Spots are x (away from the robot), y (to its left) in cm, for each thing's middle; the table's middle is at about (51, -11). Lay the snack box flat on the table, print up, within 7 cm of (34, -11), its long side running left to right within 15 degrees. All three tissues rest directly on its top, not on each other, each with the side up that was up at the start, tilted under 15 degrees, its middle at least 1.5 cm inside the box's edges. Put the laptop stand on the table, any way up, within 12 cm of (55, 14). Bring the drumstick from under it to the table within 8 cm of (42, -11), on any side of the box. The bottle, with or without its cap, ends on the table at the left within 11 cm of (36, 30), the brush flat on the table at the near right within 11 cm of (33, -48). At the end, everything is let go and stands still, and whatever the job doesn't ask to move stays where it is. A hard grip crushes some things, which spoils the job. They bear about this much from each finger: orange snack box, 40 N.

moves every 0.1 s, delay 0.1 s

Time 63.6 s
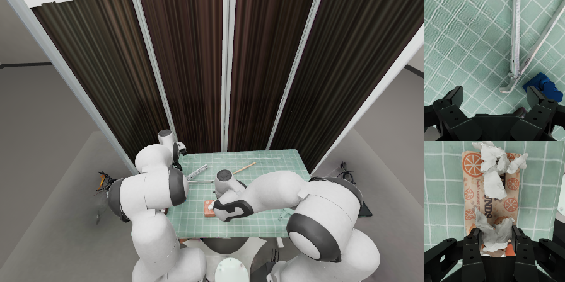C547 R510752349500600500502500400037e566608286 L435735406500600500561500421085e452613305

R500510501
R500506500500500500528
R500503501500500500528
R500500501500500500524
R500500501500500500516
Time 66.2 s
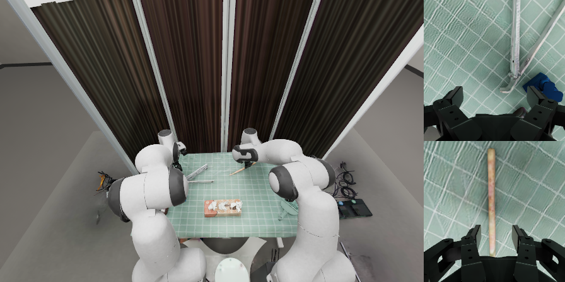C547 R553756426500600500546500411042e574630325 L435735406500600500561500421085e452613305

R497508499
R498501501
R500497501
hold
hold
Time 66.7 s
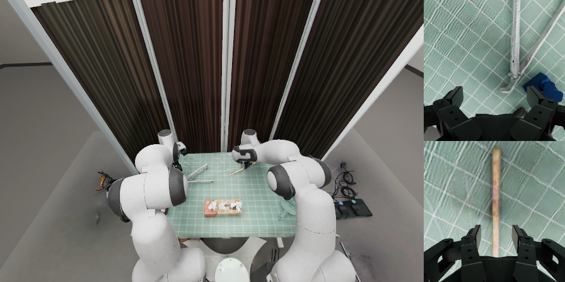C547 R552758426500600499546499411042e574633327 L435735406500600500561500421085e452613305

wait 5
R499508499
R499515498501501500500
R499521500
R500522501
R501516502
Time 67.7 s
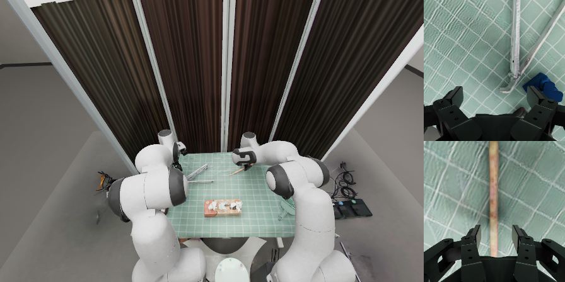C547 R552765424500600500545500411042e573635329 L435735406500600500561500421085e452613305

R501512503
R500506503500500500460
R500502502500500500460
R500500502500500500462
R500500501500500500471
